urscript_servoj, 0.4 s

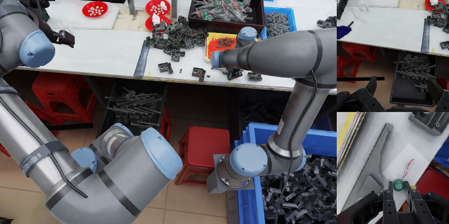R joints -85 -113 -114 -43 90 73, 542 -389 19, 0 0 -100, -93 -37 0, 22. L joints -46 -54 -110 -84 71 40, 375 364 440, 49 1 -87, -1 -100 -1, 88. Camera -187 -14 943, 48 0 -88, -3 -100 -1
servoj([-1.4804, -1.9688, -1.9899, -0.7530, 1.5674, 1.2662]) # right
rq_move(191) # right
servoj([-0.8059, -0.9375, -1.9132, -1.4690, 1.2369, 0.6975]) # left
rq_move(0) # left

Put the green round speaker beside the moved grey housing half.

servoj([-1.4812, -1.9735, -1.9927, -0.7466, 1.5670, 1.2663]) # right
rq_move(196) # right
